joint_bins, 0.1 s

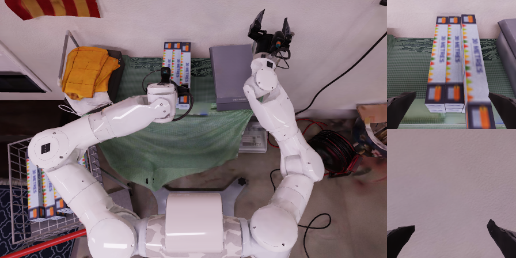R joints -30 -53 50 -89 66 9 -49, 690 -270 379, 95 -25 16, -20 -94 -29, 88. L joints -16 -48 -1 -110 -152 20 80, 511 87 233, 68 -1 -73, -2 -100 1, 88. Camera 18 1 1024, 38 0 -93, 0 -100 0

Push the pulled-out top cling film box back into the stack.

128 128 128 128 128 128 128 254 128 128 128 127 128 125 129 138
